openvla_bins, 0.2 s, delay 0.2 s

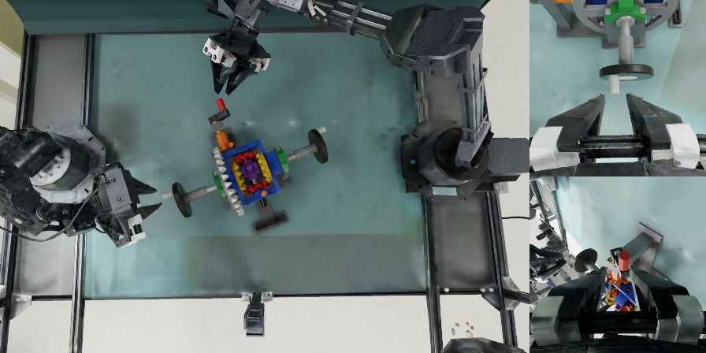R -88 -199 699, -46 72 52, 64 -14 76, 31. L -231 46 653, 52 -9 85, 38 92 -13, 25. Camera 797, 2 -16 -99

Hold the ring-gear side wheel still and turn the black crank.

126 131 130 128 128 128 129 131 127 132 128 128 128 112
